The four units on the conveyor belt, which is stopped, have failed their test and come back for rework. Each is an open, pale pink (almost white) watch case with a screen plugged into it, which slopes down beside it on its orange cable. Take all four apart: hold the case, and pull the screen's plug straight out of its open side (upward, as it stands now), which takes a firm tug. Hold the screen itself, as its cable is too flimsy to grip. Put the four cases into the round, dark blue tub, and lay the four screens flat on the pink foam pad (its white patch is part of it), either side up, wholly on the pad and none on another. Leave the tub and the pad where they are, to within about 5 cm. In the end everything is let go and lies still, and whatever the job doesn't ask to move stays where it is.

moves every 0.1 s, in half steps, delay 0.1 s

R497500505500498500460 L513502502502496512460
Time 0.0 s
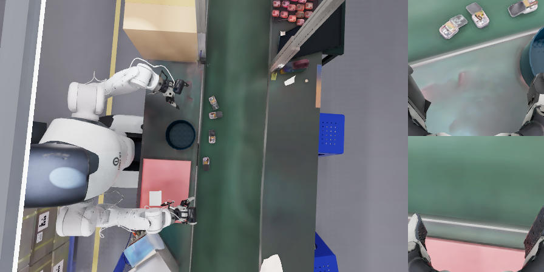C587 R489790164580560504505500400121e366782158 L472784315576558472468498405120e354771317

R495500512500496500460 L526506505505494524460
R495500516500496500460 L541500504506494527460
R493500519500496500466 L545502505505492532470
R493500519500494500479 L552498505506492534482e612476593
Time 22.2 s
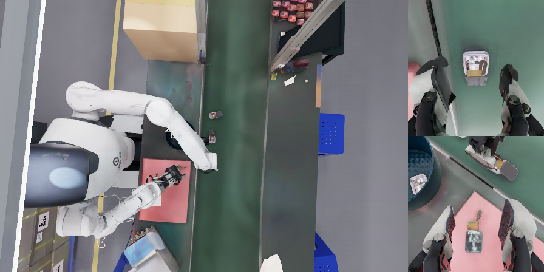C587 R469791218566561545556501417055e366779148 L502813232501600501600499501057e451722287

R502494501 L495510489495496504500
R502494501 L496504493
R502496501
R501496502 L498502499
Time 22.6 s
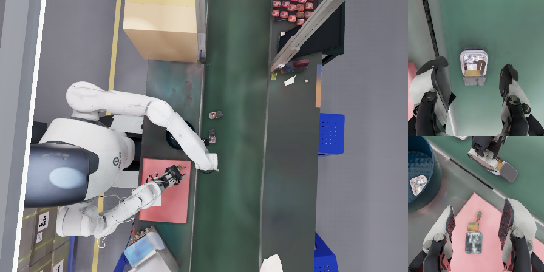C587 R469790218566560545556501417055e366779148 L501813231500600499600500503057e450726287

R501496502
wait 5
L498514501500500500491
L498526501500500500491
L498528501502500501495
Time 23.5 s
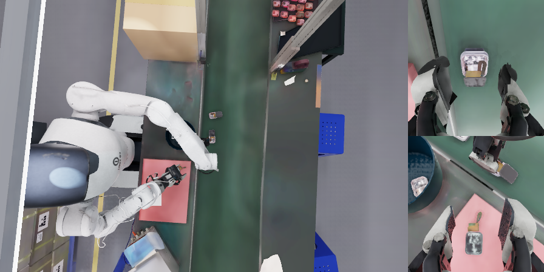C587 R469790218566560545556500417055e366779148 L501816231500600499600500503049e449727286

L499518502e490524488
L501514502e493524496
L497516497
L498514499
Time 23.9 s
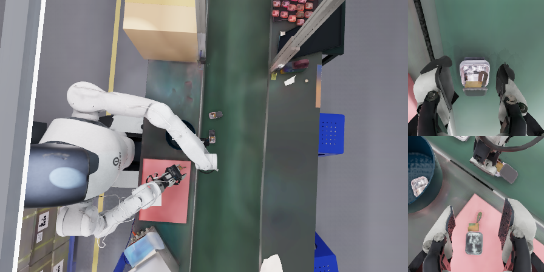C587 R469790218566560545556500417055e366779148 L501819231500600500600500503049e448731284

L498512499
L500512500
L501512502
L501510502
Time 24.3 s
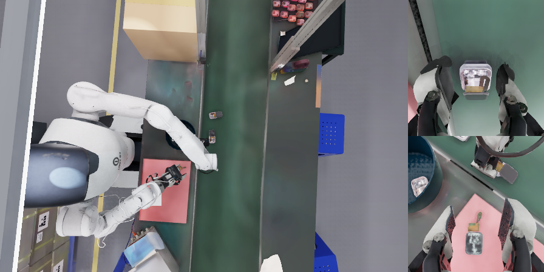C587 R469790218566560545556500417055e366779148 L501822230499600499600501503049e447732283

L499506502500500500460
L499502502500502500460
L501500502500502500463
L501500502502500499463
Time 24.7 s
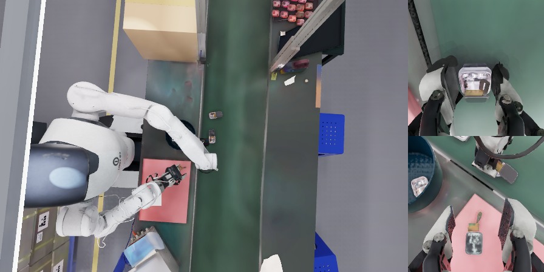C587 R469790218566560545556500417055e366779148 L500822230499600499600501502037e447732283

L501500502502500499463
hold
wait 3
R502498506501498498500 L501478502499506498490
R504496513 L501456502499512496490
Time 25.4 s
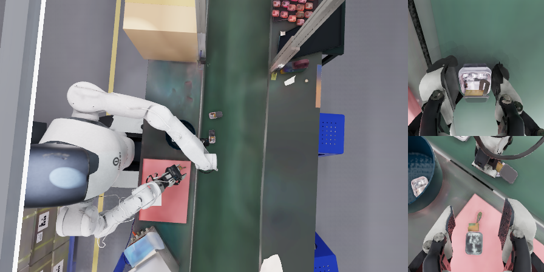C587 R469789219567559546557500418055e366779149 L500821231499600500600501500037e448731285

R505498517501498498500 L503444497495524491490
R506496521503498497500 L502446493494534487490
R507496523503496497500 L499450498494536487490
R508494525503496497500 L495454504495536489490
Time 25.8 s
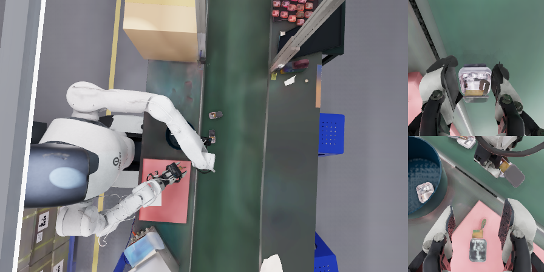C587 R470788223567557548558500419055e368780150 L501811231507600496598493480037e450726294

R511494528503496495500 L492458515498536492490
R511492530505496494500 L487462521502536493490
R509494531505496496500 L483466528502536493490
R511496528503496497500 L480470531503538495490
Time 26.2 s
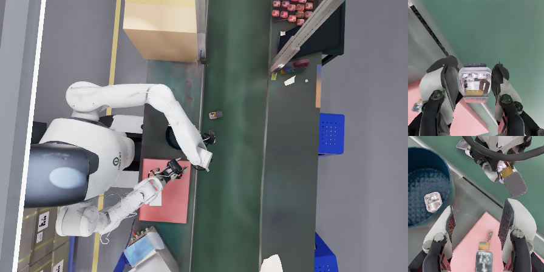C587 R473786230567552552561501421055e371781153 L498803237511599494587488452037e451719305

R512500526503498497500 L479472536504536501490
R513502523503498497500 L478472532504534507490e507404510
R512506519 L485472534507534508490e508356477
R513508515 L498466549514534506490
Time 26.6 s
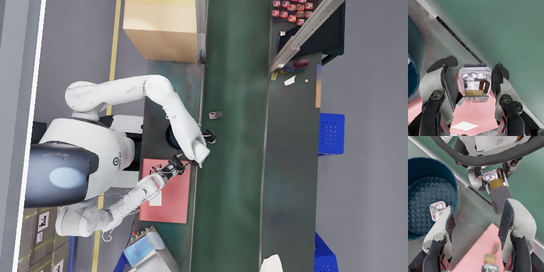C587 R475786234567550554562501422055e373782156 L493800241504600493574493433037e451708308

R514508512 L499472544514530504490
R513508509 L496478535510524505490
R519514513 L495488518505512503490
R524520518 L502494506
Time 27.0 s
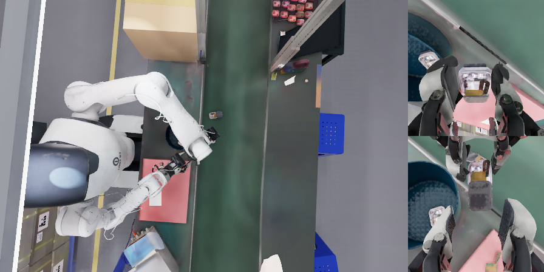C587 R478788237567550554562501422055e375782158 L492795248499600500562500422037e450691301

R517516514 Le493472471
R514512510 L497498497e491466463
R516512512 L504496505
R516512510
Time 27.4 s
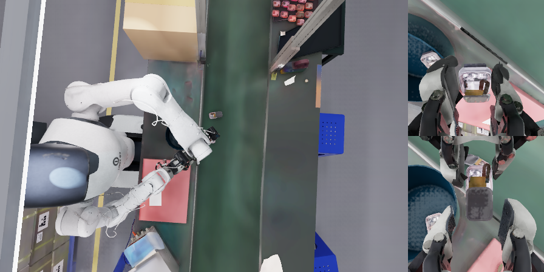C587 R481791240567550554562501422055e378783161 L492795249500600501562500422037e449686297

R511510507 L496500495e493478469
R508508506 L499498496e489470457
R508508506 L506496505
R508508506
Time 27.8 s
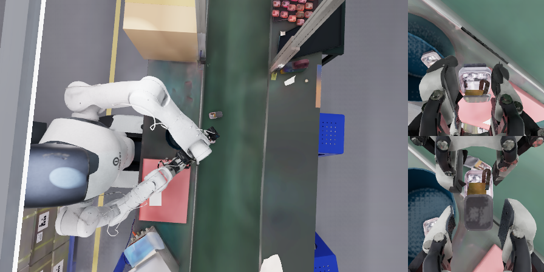C587 R483792241567550554562501422055e380783162 L492795248500600501562500421037e448684294

R508508506
R508508506 Le487476458
R507506504 Le486474454
R502504501 L506496506
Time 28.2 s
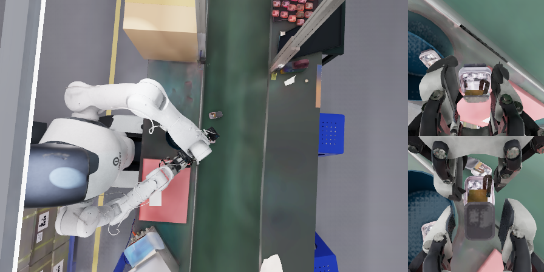C587 R484793242567550554562501422055e381783163 L492795248500600500562500421037e448682291

hold
hold
hold
hold
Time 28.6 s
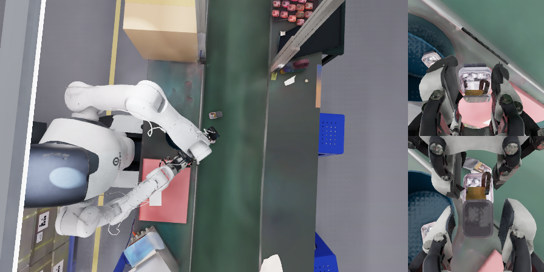C587 R484793242567550554562501422055e381783163 L492795248500600500562500421037e447681289

hold
hold
hold
hold
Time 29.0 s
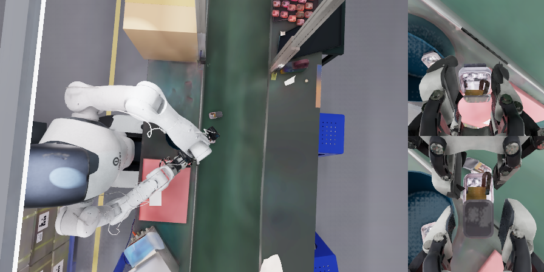C587 R485793242567550554562501422055e381783163 L492795248500600500562500421037e447680289

hold
R499506498498500501494
R499510498498500501495
R499508498500500500460
R499504498500500500460
R499502498500500500462
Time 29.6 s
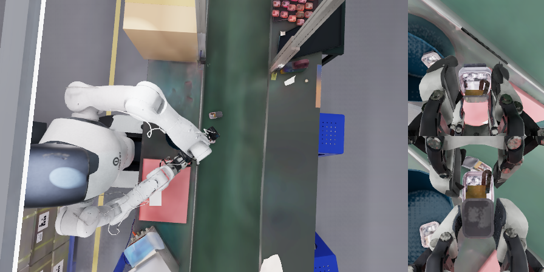C587 R485794242568550554562501422037e380783163 L492795248500600500562500421037e447680288

R499502498500500500464
R499502498500500500464
R499502498500500500464
R502494499
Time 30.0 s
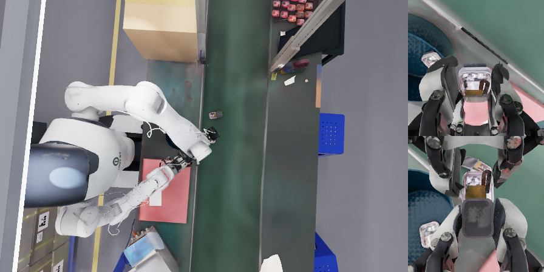C587 R485794242568550554562501422037e380783163 L492795248500600500562500421037e447680288

R502488501
R505482503
R506476505
R506472505
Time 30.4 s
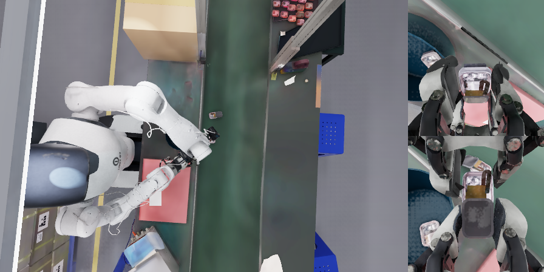C587 R485793242567552553562500422037e381783163 L492795248500600500562500421037e447680288

R506468505
R503480503
R502486501
R502492501
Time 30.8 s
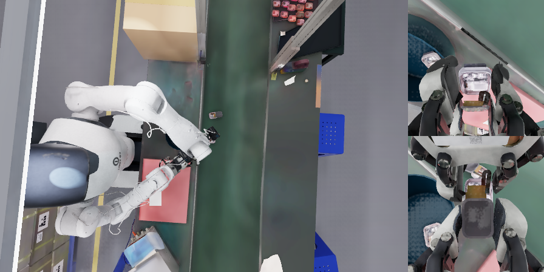C587 R485790242567551554562501422037e382783164 L492795248500600500562500421037e447680288

R502494501
R502494501
R502494501
R502494499
R502496499
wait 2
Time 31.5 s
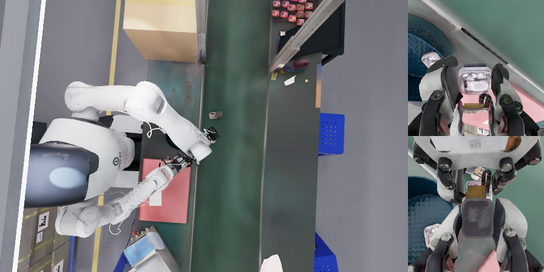C587 R485789242568550554562501422037e381783163 L492795248500600500562500421037e447680289

hold
R480496483 L509500508
R459492467 L517500514
R446502452494504508490 L502506535
R444508446490506514490 L484512551500502500490e493478512
R467504468494504508490 L483508539e491478498
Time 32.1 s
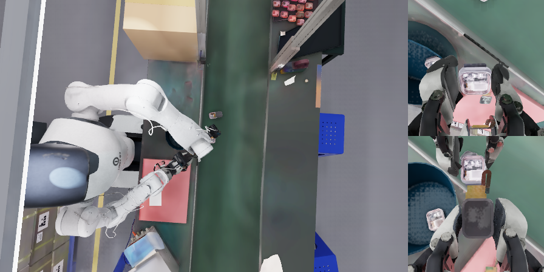C587 R476788234566555551560501420037e376782158 L492796253499600499561499421037e447680291

R476514463496504507490 L478504538504504501490
R473524445491506513490 L467506541
R471526438490508514490 L461508550500504500490
R471524440491506513490 L455504543
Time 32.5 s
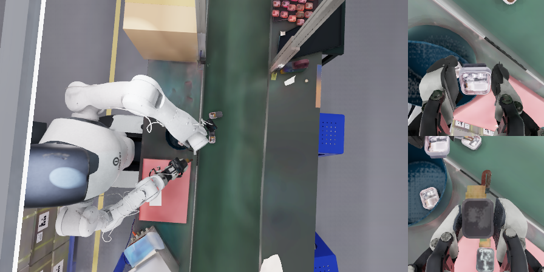C587 R470792223564563545556502417037e370780152 L485798263500600500559500419037e444675294

R470530436492506515490 L446502537502504501490
R473528437491508513490 L445500533
R471528438490508514490 L456518528500504500490
R470528436490506516490 L465536523
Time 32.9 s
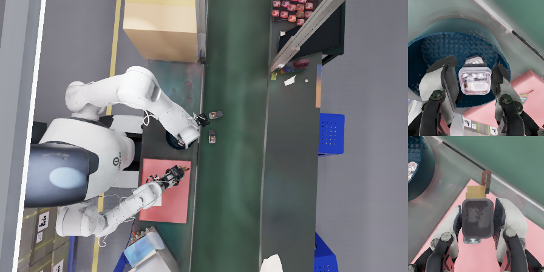C587 R465797212560571538552502415037e366778147 L477799268500600500557500418037e443672298

R473526437491506513490 L465542521
R477536444490508514490 L479550513
R478544456490508516490 L494552506
R483540465491506513490 L499548504e519542507
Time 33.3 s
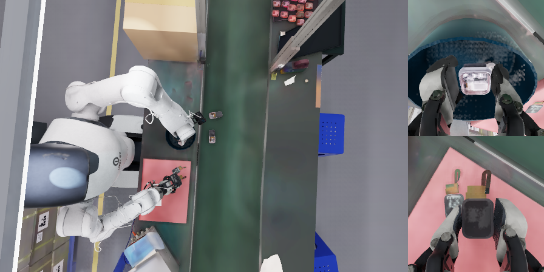C587 R461803202554578531547502412037e363776143 L473809270499600500557500418037e445676300

R485534471493504511490e498486473 L501538504e516536510
R490522482495502506490e503486474 L499522498
R495520491495502504490 L499516498
R496522495497502505490 L502518499
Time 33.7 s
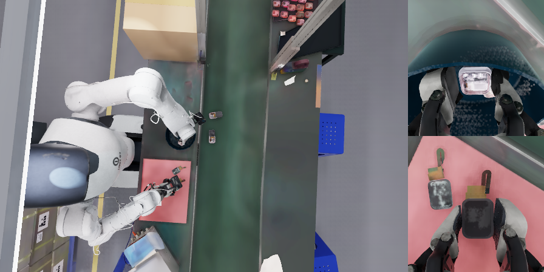C587 R459808198551582526545501411037e362774140 L473814271499600500557500418037e448682300

R495524497498502507490 L502518499
R498520499 L502514499
R498516501497500503490e512494486 L501512502
R498514499497502503490e516492483 L501512502
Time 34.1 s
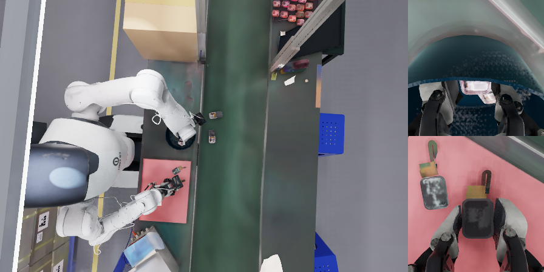C587 R459812197549584524543501410037e363774140 L473818271499600500557500418037e449685300

R499514496 L501510502
R499514498497500503490 L502510501
R497514497 L502510501
R499506498499500502516 L501506502500502500514
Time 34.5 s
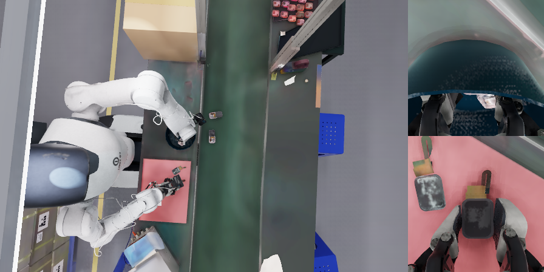C587 R459814197548585523543500410037e365774139 L474819271499600500557500418037e449686300

R498504501501500502516 L501502502500502500510
R498502501500500500513 L501500502502500499508
Re504496493
hold
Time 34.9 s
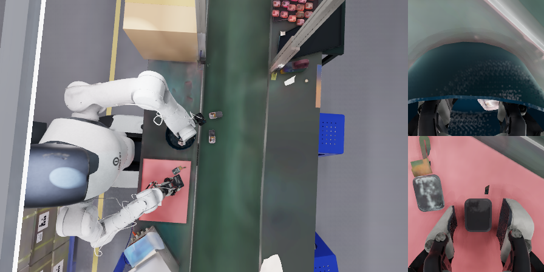C587 R459814197548585523542501409051e365774139 L474820271499600500557501418046e449686299

hold
hold
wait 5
R502494501 L498470499500510500500
R502490501501498498500 L495440497500520500500
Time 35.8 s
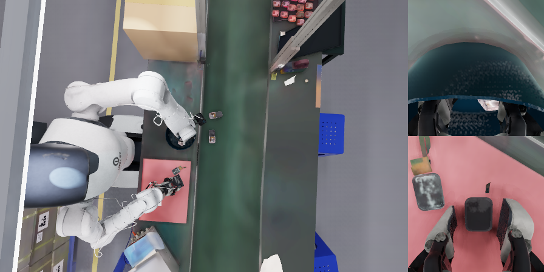C587 R459814197547585522543500410051e365773138 L473818271499600501554501416046e449684299

R500492500 L501446496498516499500
R499492498501500498500 L502446493498518499500
R499490498e504490484 L502436491500524500500
R501490498501498498500e506488479 L506434492499524498500e476458518
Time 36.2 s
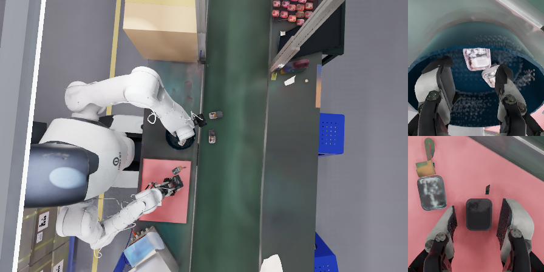C587 R459812197549584524543501410051e365772137 L473806270499600501540501409046e445676300

R504486499501496496500 L514456490499528498500e488478514
R502482501503498495500 L515476487498534501500
R505478503505498494500 L523486485498536501500
R503478503505496494500 L529490485498536501500
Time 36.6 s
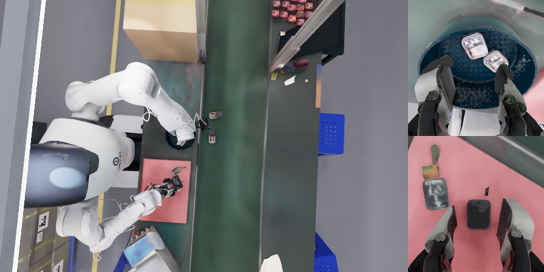C587 R460808197551582527545501411051e366771134 L475799269499600501517501401046e443672300

R506478505502496493500 L531496486499536498500
R504478507502498493500 L531500486499536498500
R505478509504498493505e503492489 L529502487500536500500
R507480510504496493505e503492489 L532502488500536500500e510520491
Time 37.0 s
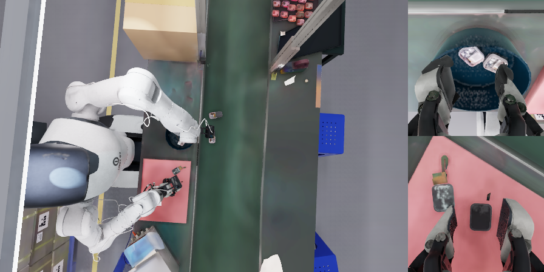C587 R461803199555578530547501412052e365770133 L482799266500600501489500401046e444673296

R508482512504496493500 L531504486500536500500e511522495
R507482517504496493500 L530504482498536501500
R508484519504496493500 L530504482498536501500
R509484522504496493500 L529506487500536500500
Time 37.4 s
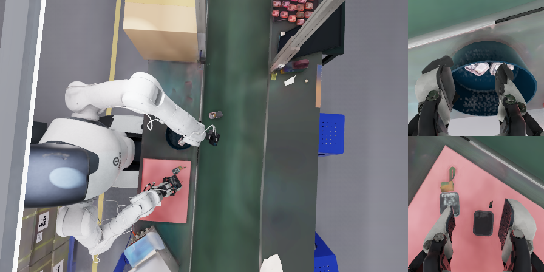C587 R463800202558574534550501413055e366770133 L489799263500600500459500409046e446677293

R509484524505498494500 L529510491500536500500
R509484524505498494500 L528510489500536500500
R511486524504496493500 L529512491500536500511
R509486524504496493500 L529514491500536500511e511532497
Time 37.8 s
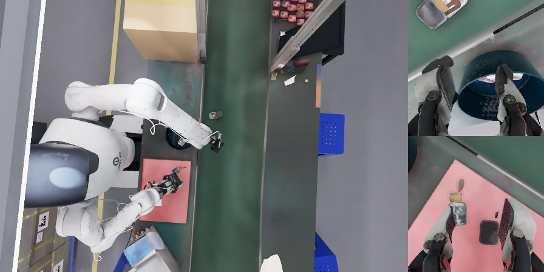C587 R464797207561570537552501414055e367771134 L494801261500600500438500422051e447681290

R509488522505498494500 L527516494500536500507e513534500
R509488522505498494500 L525516486498536501500
R511488522504496493500 L524518489501536502500
R511488522504496493500 L525520492501536502500
